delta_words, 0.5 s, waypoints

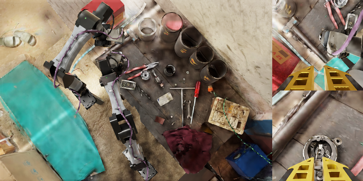R -108 1251 322, 18 79 59, 96 -2 -28, 8. L -131 1058 377, 25 97 -3, -9 -1 -100, 11. Camera 1301, 0 99 13, 100 0 0

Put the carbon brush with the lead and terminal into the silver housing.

R right 4 down 1 away 4 tipaway 1 cw 1 close 8 L right 0 tipaway 0 close 1
